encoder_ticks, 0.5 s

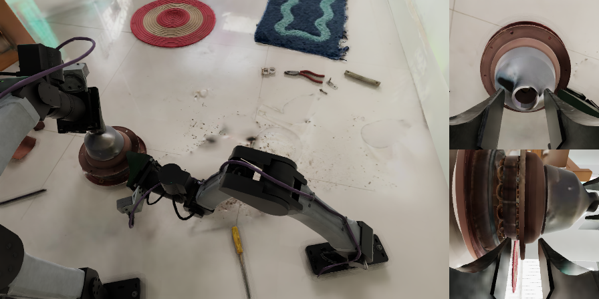R joints 62 143 78 64 4 -90, 339 221 80, 53 84 -2, 1 2 100, 32. L joints -3 92 83 -47 0 0, 388 289 185, 55 -3 -83, -5 -100 0, 47. Camera -58 17 704, 52 -9 -85, -17 -99 0
2753,3679,2934,2779,2095,1026,32,2015,3099,2993,1514,2049,2048,47

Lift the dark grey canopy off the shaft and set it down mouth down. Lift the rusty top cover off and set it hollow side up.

2753,3678,2934,2763,2095,1028,32,2015,3099,2993,1514,2050,2048,46
